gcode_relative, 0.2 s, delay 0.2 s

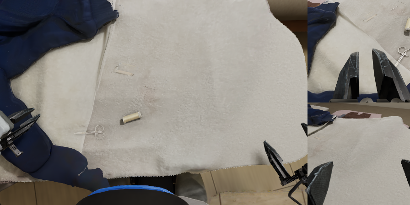R 160 -284 180, 89 36 -27, 37 -93 -2, 82. L 232 253 134, 65 -61 -46, -74 -65 -17, 13. Camera 100 -14 710, 25 -1 -97, -3 -100 0

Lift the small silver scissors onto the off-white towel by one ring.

T2 G91 G1 X-1.0 Y-9.3 Z-5.2 A3.8 B-0.3 C-7.1 S12.3
